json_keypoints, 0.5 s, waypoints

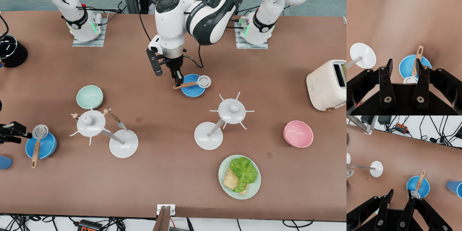R 701 -558 229, 5 26 -96, 33 -92 -23, 50. L 420 39 205, 14 9 -99, -92 -35 -16, 50. Camera 836 31 931, -32 0 -95, -2 100 0
{"right": {"points": [695.2, -589.4, 345.0, 689.7, -526.4, 237.2, 712.8, -590.4, 221.3]}, "left": {"points": [402.7, 28.0, 323.8, 387.6, 26.6, 199.7, 451.8, 51.3, 211.3]}}

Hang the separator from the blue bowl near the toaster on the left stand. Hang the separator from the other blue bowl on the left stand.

{"right": {"points": [737.0, -613.2, 257.9, 726.4, -576.2, 139.1, 729.8, -645.7, 137.5]}, "left": {"points": [383.3, 46.6, 240.7, 341.6, 77.6, 127.0, 410.4, 92.0, 127.4]}}
